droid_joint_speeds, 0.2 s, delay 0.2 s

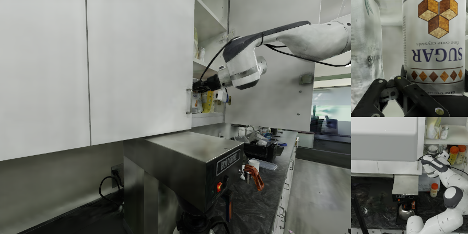R joints 103 -49 -91 -121 20 195 -68, 753 -13 642, 89 37 -27, -37 93 4, 72. Camera 232 460 551, 81 -59 -7, -59 -81 1

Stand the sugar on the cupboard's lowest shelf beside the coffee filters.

[0.00, 0.03, -0.01, 0.01, 0.01, -0.02, 0.00, 0.65]
